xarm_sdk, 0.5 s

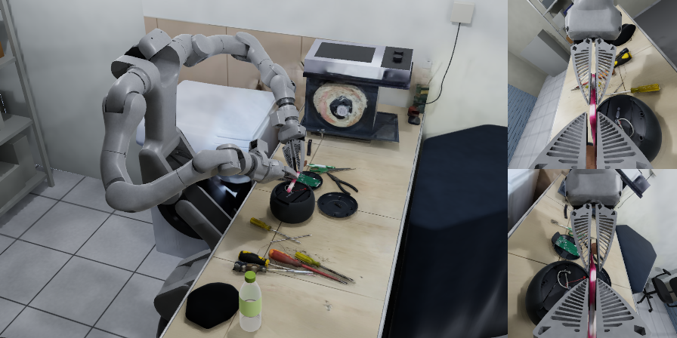R 505 -21 180, 41 71 -57, 82 -1 58, 10. L 506 26 183, 41 -71 -58, -82 0 -58, 15. Camera 893 -1461 1230, -29 77 -56, 94 35 0
right.set_servo_cartesian([504.7, -21.3, 180.1, 134.5, -35.7, 120.0])
right.set_gripper_position(71)
left.set_servo_cartesian([506.0, 25.8, 183.1, -135.0, -35.2, -120.2])
left.set_gripper_position(104)

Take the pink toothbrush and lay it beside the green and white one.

right.set_servo_cartesian([505.0, -22.2, 178.9, 134.8, -35.7, 119.9])
right.set_gripper_position(0)
left.set_servo_cartesian([504.0, 25.6, 178.5, -135.2, -35.5, -120.1])
left.set_gripper_position(0)
